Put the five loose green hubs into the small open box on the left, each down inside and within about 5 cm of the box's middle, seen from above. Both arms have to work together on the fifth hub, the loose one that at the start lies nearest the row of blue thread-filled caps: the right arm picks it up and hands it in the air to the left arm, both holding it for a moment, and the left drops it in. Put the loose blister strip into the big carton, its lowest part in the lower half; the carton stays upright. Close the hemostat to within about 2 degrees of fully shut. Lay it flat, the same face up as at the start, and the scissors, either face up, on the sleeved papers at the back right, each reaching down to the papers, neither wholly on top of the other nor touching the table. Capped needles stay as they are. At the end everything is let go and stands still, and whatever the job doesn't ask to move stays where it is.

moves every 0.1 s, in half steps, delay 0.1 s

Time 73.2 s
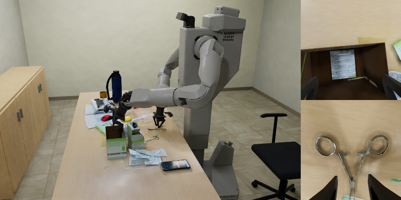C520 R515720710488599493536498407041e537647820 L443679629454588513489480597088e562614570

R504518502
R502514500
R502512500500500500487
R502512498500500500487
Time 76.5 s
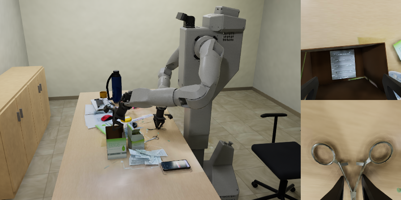C520 R515723711487599495536500407023e537647819 L443679629454588513489480597088e562614570

R502502496498500498492
R503500494496500498492
R505500492496500498493
R505500492496500498495
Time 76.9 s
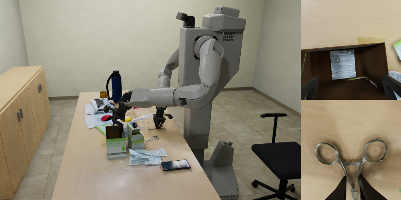C520 R514723711486599495536500407017e537647819 L443679629454588513489480597088e562614570

R505502492496500498506
R505502492
R505500492
R503500492
R505502492
R505500492
R505500492
R505500492
R505500492
R505502492
R505502492
R505500492
R505500492
R505500492
R505482492
R505462492
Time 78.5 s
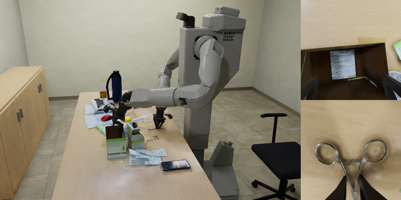C520 R515723711487599494535499406017e537647820 L443679629454588513489480597088e562614570

R494436499
R481422510502502502500
R451432525502506504500
R436450535502508504500
